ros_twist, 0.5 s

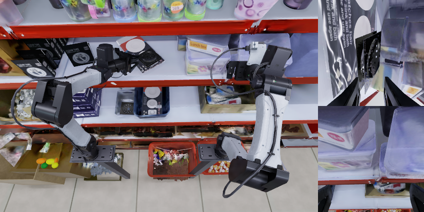R 270 -349 509, 84 2 -55, 1 -100 -2, 98. L 428 96 392, 62 -69 -38, 26 -27 93, 32. Camera -199 -26 1024, 49 1 -87, -1 -100 -2

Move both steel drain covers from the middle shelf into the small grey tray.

right_twist: {linear: {x: 0.000, y: 0.000, z: 0.000}, angular: {x: 0.00, y: 0.00, z: 0.00}}
right_gripper: {position: 0.098}
left_twist: {linear: {x: 0.022, y: -0.030, z: -0.022}, angular: {x: 0.01, y: 0.00, z: -0.04}}
left_gripper: {position: 0.031}
